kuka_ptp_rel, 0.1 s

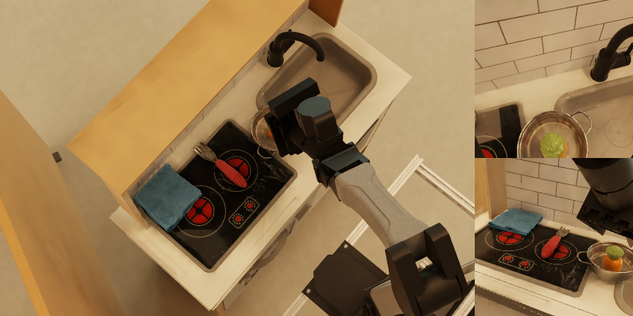R joints -23 86 51 -3 -5 -4, 372 -144 156, 75 -21 -63, -28 -96 -1, 49. Camera 137 269 1481, 19 -22 -96, -75 -66 0

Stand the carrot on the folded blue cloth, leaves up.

PTP_REL {A1 0.07, A2 -0.01, A3 0.05, A4 0.04, A5 0.12, A6 0.02}
GRIP(48.5)
